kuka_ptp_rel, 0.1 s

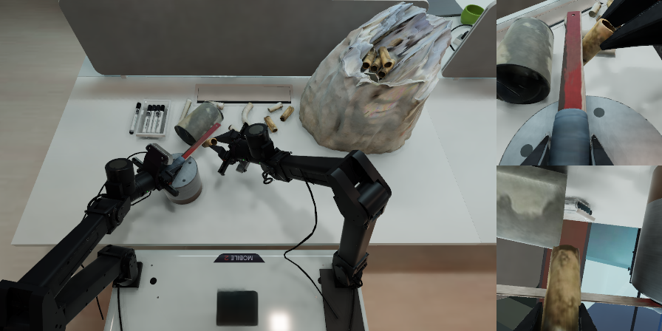R joints 41 103 58 24 -17 162, 358 74 134, 47 81 -36, -88 44 -16, 23. L joints -10 49 20 3 24 16, 280 184 133, 72 -55 -42, -62 -79 -4, 26. Camera -158 -18 879, 51 -1 -86, 0 -100 1

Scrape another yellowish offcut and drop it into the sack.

R: PTP_REL {A1 -0.05, A2 -0.75, A3 -0.17, A4 -0.63, A5 -0.03, A6 -0.02}
R: GRIP(0.0)
L: PTP_REL {A1 -0.05, A2 0.02, A3 0.00, A4 0.02, A5 -0.03, A6 0.07}
L: GRIP(0.0)
